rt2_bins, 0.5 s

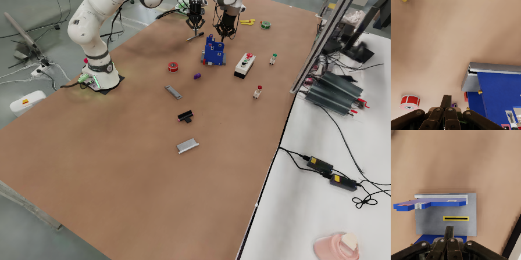R 461 36 146, -12 4 -99, 92 38 -10, 0. L 268 49 116, 37 -54 -75, 86 51 5, 0. Camera 859 -1163 863, -24 55 -80, 88 47 6

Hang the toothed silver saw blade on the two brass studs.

0 137 95 152 124 126 86 177 127 107 148 149 116 75 165
